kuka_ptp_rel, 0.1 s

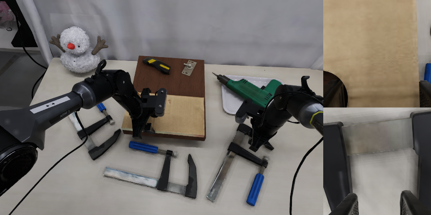R joints -1 116 -79 1 59 -59, 378 -305 63, -3 1 -100, 86 -52 -3, 29. L joints -27 123 -93 -24 55 79, 382 26 93, 2 -38 -92, -100 3 -4, 53. Camera 90 -34 664, 53 6 -85, 11 -99 0

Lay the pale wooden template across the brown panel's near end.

R: GRIP(28.3)
L: PTP_REL {A1 0.02, A2 -0.08, A3 -0.25, A4 -0.06, A5 0.03, A6 0.30}
L: GRIP(65.1)
